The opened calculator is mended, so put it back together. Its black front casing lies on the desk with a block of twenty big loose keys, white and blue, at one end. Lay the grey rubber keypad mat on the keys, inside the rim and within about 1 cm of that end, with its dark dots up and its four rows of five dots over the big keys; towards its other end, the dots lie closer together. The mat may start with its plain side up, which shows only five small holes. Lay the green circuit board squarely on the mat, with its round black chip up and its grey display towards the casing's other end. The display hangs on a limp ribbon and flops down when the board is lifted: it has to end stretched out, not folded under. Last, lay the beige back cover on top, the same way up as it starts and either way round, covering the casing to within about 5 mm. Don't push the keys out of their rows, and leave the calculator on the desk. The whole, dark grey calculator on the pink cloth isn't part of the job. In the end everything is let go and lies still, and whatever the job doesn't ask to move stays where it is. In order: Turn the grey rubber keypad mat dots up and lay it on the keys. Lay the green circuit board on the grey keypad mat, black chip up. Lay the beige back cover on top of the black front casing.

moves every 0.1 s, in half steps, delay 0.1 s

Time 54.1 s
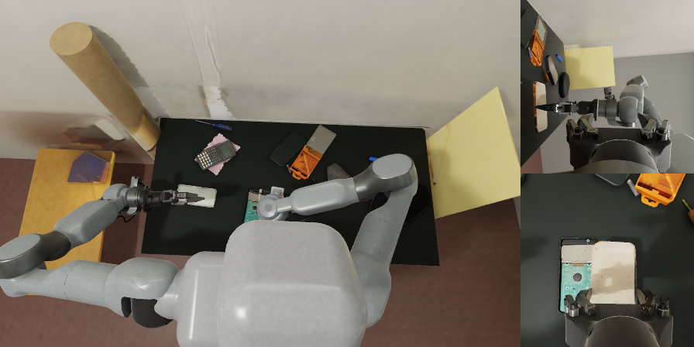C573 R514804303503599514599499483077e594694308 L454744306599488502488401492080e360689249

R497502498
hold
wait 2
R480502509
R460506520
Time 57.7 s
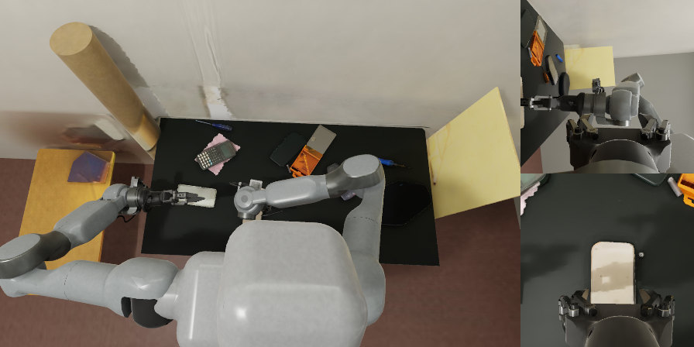C573 R496811311503599514599499484088e578704312 L454744306599488502488401492080e360689249

R499434502
R497424505
R498420503
R498448503
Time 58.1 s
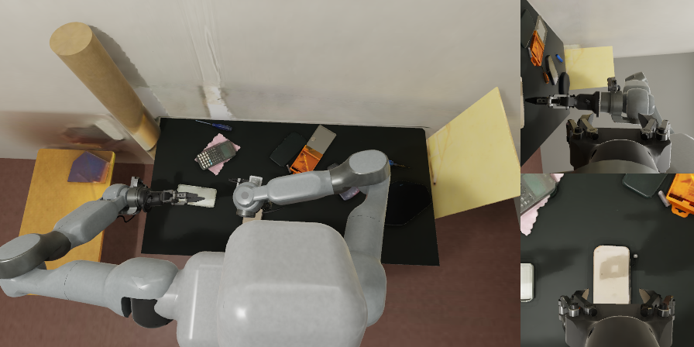C573 R497797311504599513599498484088e579699313 L454744306599488502488401492080e360689249

R498482503
hold
hold
hold
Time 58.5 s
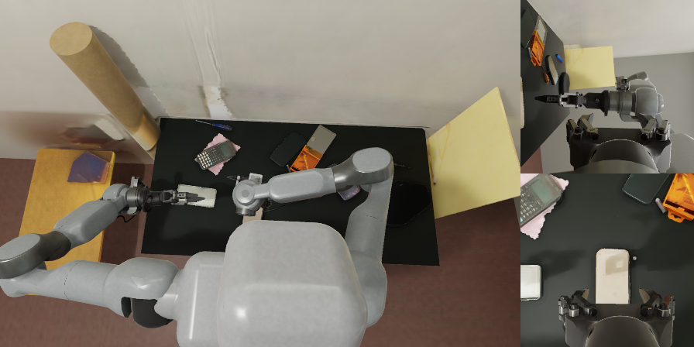C573 R496795312503599514599499484088e580697314 L454744306599488502488401492080e360689249

hold
hold
hold
hold
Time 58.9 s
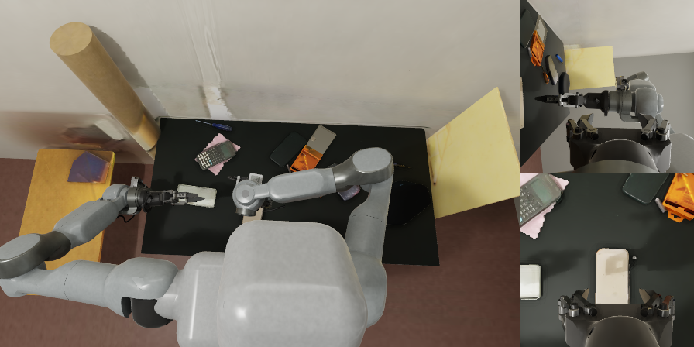C573 R496795312503599514599499484088e580697314 L454744306599488502488401492080e360689249

hold
hold
hold
hold
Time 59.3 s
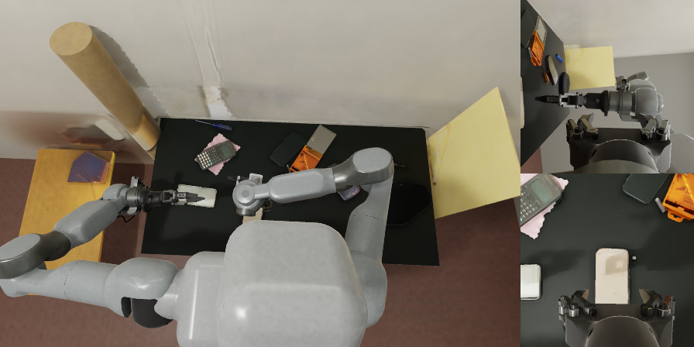C573 R496795312503599514599499484088e580697314 L454744306599488502488401492080e360689249

hold
hold
hold
hold
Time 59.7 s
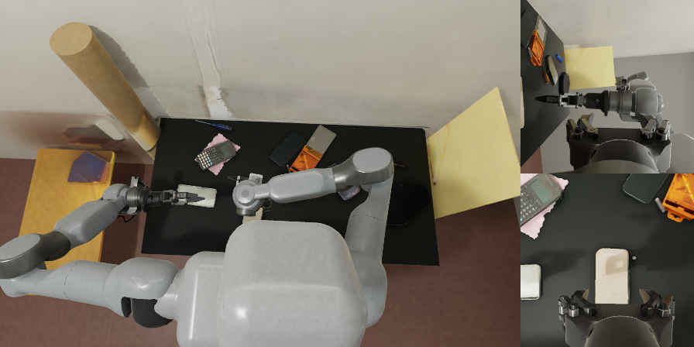C573 R496795312503599514599499484088e580697314 L454744306599488502488401492080e360689249

done
